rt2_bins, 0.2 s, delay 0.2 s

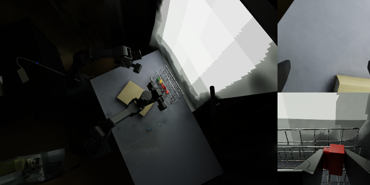R 562 -137 179, 96 3 -27, 3 -100 0, 18. L 430 145 94, 12 -1 -99, 64 -77 9, 85. Camera 293 -323 1193, 11 24 -96, 91 -42 -1

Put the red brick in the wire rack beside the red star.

0 132 129 124 128 126 129 255 128 128 128 128 128 128 1
